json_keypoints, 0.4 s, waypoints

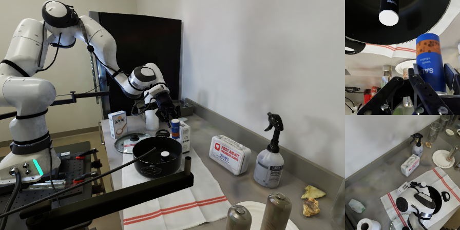R 579 -109 214, 12 -67 -73, 99 15 2, 38. Camera 258 -797 564, 38 85 -36, 91 -41 0
{"arm": {"points": [565.2, -28.4, 302.3, 551.0, -113.2, 213.7, 607.9, -104.4, 214.9]}}

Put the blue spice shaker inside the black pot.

{"arm": {"points": [527.7, 2.6, 264.8, 521.9, -74.8, 172.7, 542.3, -73.6, 172.7]}}
